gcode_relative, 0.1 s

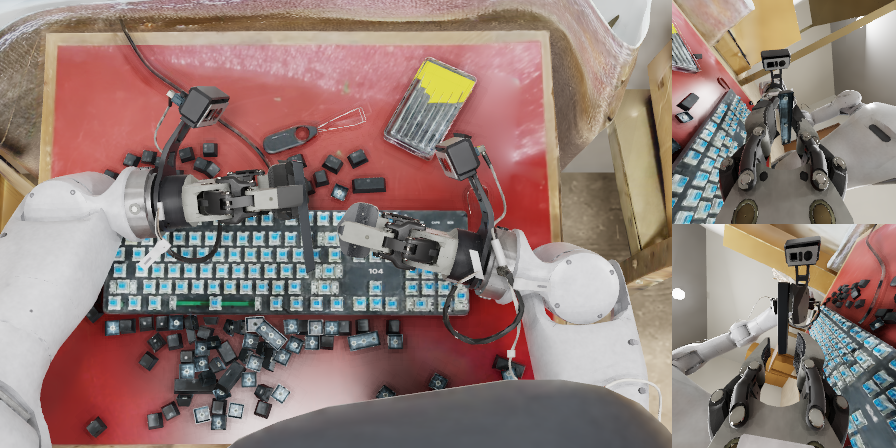R 380 -14 146, 31 94 12, 35 0 -94, 33. L 421 36 162, -8 -98 19, -35 20 91, 17. Camera 190 18 1005, 22 -2 -97, -11 -99 0

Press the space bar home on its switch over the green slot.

T1 G91 G1 X0.2 Y3.1 Z0.5 A0.3 B-0.7 C0.1 S32.3
T2 G91 G1 X0.0 Y0.0 Z0.0 A0.0 B0.0 C0.0 S2.4
